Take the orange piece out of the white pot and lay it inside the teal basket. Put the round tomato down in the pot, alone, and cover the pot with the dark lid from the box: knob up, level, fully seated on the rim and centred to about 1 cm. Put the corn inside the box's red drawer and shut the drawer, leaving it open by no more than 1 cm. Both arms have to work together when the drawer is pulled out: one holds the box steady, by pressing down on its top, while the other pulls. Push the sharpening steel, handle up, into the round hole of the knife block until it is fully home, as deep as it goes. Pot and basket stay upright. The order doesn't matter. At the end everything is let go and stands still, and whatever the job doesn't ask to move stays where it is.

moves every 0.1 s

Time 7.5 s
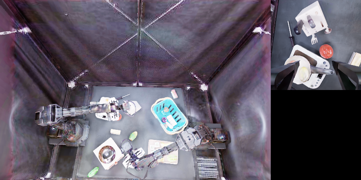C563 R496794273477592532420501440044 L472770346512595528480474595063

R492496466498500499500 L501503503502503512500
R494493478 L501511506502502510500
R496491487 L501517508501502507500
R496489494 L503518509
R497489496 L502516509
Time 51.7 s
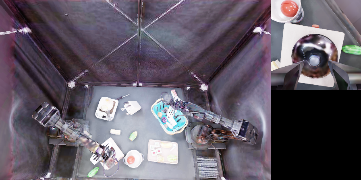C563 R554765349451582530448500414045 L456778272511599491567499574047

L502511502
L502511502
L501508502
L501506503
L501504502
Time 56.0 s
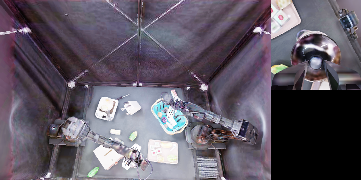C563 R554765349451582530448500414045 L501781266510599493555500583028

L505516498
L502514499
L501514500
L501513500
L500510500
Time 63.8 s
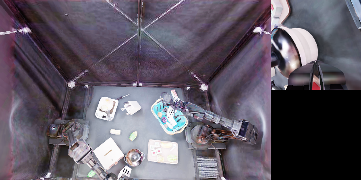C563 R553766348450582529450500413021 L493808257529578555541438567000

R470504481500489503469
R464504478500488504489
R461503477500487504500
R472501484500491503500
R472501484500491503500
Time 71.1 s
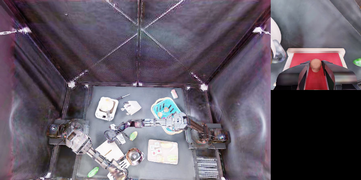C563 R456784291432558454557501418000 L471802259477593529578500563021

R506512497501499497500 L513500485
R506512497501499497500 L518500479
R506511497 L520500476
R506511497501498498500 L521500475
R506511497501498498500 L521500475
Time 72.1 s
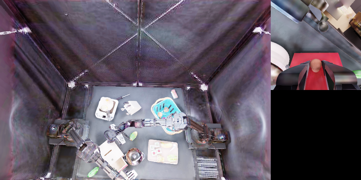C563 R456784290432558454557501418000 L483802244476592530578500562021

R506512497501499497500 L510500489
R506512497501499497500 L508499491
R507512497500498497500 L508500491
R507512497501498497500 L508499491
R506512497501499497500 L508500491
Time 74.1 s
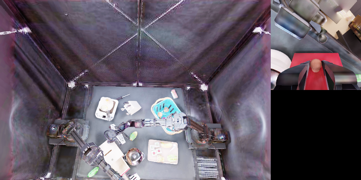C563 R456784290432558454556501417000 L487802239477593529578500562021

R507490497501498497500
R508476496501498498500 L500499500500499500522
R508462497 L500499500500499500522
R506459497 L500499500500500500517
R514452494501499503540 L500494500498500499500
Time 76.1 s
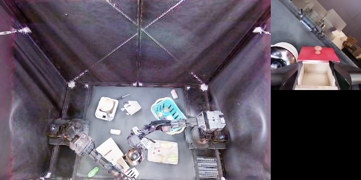C563 R499764282442570457560500420061 L490780239494600505573501568051

R538487490 L500491515498490502500
R544485489501499499500 L502491519498487504500
R532487490 L501492516499491503500
R532488491501499499500 L502493517499490503500
R538489491501499498500 L500493516499489503500
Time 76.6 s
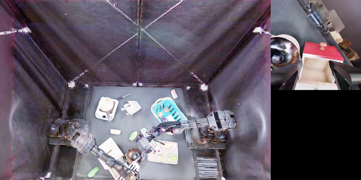C563 R513761279444572459560501420061 L491780245489599502562505579051

R544488489502498498500 L500492519499487504500
R532491492 L500493516499490503500
R533492492501499498500 L501493517499490503500
R537493492501500498500 L500493517499489504500
R544491490502499498500 L501493520499487505500
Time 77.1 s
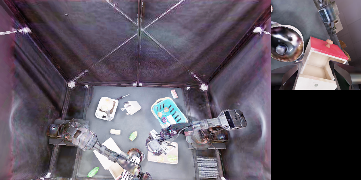C563 R527757275446575460560501420061 L492779251483599499547509588051

R532493492 L500494516499490503500
R532494492501498498500 L500495516499491503500
R537495493501499497500 L500495516499489504500
R543493491502499497500 L501495519499487504500
R532496493501499498500 L500495517499490503500
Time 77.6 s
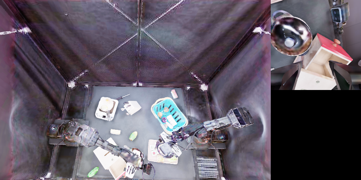C563 R542753272449577461561501421061 L494779258478597495531512594051

R532497493501498498500 L500496517499490503500
R536497494502499497500 L500495516499489504500
R543495491502499496500 L501496519499487505500
R532497493502498497500 L500496516499491504500
R531499494502498497500 L500499515499490504500
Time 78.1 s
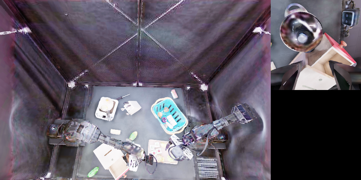C563 R556750269451579462562501422061 L495779265474596490515514598051

R535499494503499497500 L499501515499489504500
R542498492503499497500 L500502518500487505500
R531499494502498497500 L500500516500490504500
R527501496503498497500 L500503519499488505500
R527501497503500497500 L500507523499484507500
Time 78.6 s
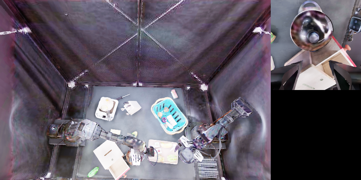C563 R569747266454581464562500422061 L496780271471595485497515599051

R521501496 L502509529499480508500
R511502498 L503512532499478509500
R502504502 L503515532499478509500
R501505502 L502517530499479509500
R501505501 L502519529498479509500
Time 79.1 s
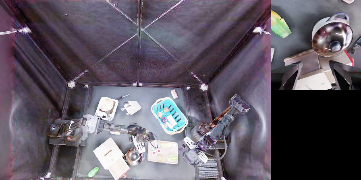C563 R573747265455581464563501423061 L499784284469591474463514592051

R501504501 L501520529498479510500
R501504501 L502520529498479510500
R501503500 L501519527499481509500
R500502500 L499514518499487507500
L499512515499489506500
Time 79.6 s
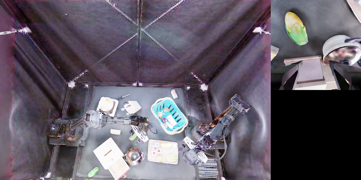C563 R573748265455582464563501422061 L501791295469588464438510578051

L498511512498490506500
L498511512498490506500
L498509512499491505500
L497508510499493504500
L497508507499494504500
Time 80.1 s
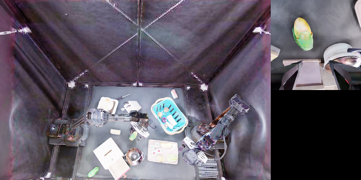C563 R573748265455582464563501422061 L502794300470586459429508570051

L497508507499494504500
L497508508499494504500
L497507508499494504500
L496505505499496504500
L496504503499498503500
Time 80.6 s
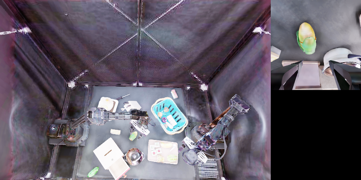C563 R573748265455582465563501422061 L503795302471586457424507564051

L496504501
L496502500
L495502500
L495502500
L496502500
L498502501
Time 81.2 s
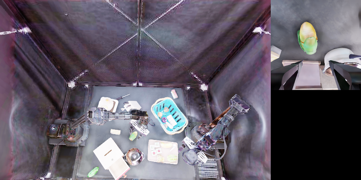C563 R573748265455582465563501422061 L502796302470585456423506564051

hold
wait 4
L500506511
L500512522
L500510521
L499515511
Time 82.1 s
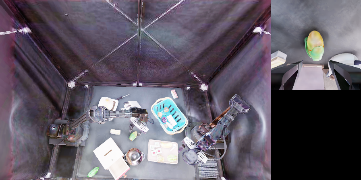C563 R573748265455582465563501422061 L501799308469584456423505563051

L499518500
L499516496
L498514494
L498513493
L498513493
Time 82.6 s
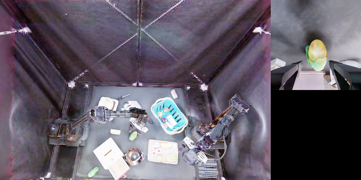C563 R573748265455582465563501422061 L501806308470584456422505562051

L499511493
L499509494
L499508494
L498508494
L499508494
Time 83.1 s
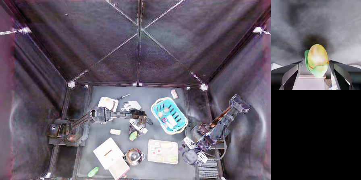C563 R573748265455582465563501422061 L500810307470585456422505563051

L500506494
L499504495
L499502496
L500501497
L500500497
L500500497
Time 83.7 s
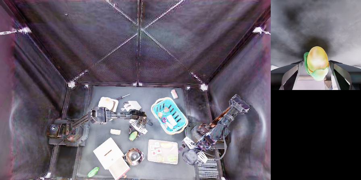C563 R573748265455582465563501422061 L500811306470584456422505563051

L500500497
L501499498
hold
hold
hold
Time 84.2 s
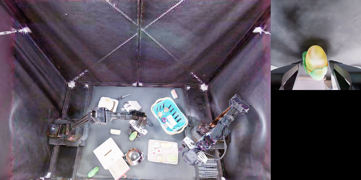C563 R573748265455582465563501422061 L500811306470584456423505564051

L500500501500500500460
L500500501500500500460
L500500500500500500460
L500500500500500500461
L500500500500500500461
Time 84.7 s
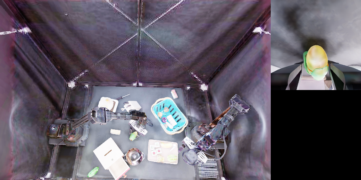C563 R573748265455582465563501422061 L500811306470584456423506564039

L500500500500500500461
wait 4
L500490500
L500479500
L501463500
L505449500501501497490
L504447495501505494490
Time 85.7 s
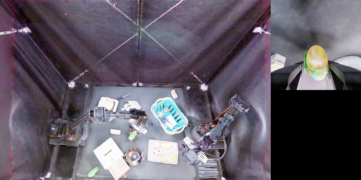C563 R573748265455582465563501422061 L498802305467583456424504565039

L501452490501509492490
L497461482501514490490
L496466478501518488490
L493469477501519488490
L491472476501520488490
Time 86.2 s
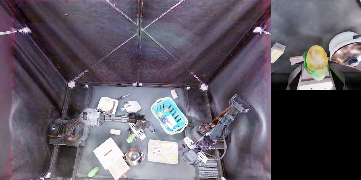C563 R573748265455582465563501422061 L496789297468588465443512581039

L490474477500519488490
L491474477500519488490
L491475477501519488490
L491476478501520488490
L490478477501520488490
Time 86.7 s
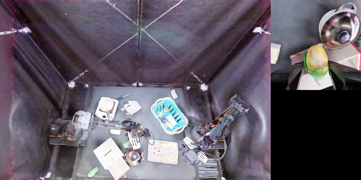C563 R573748265456582464563501422061 L492780287472593474473518595039

L490479476500520488490
L491480477500519488490
L491482477500519488490
L491484477501519488490
L491485476501520489490
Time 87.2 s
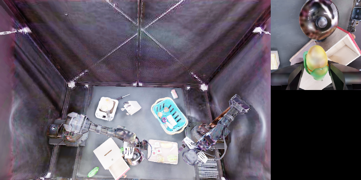C563 R573748265456582464563501422061 L487774276480596482507519598039

L491487476500520489490
L491489477500520488490
L491490477500520488490
L491491477500519488490
L491492477500519488490
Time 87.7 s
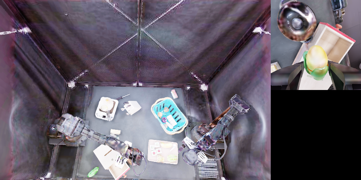C563 R573748265456582464563501422061 L483772266490599488539515591039

L492493477500520488490
L492494477500520489490
L491494476500519489490
L492497479499518489490
L494501480499516490490
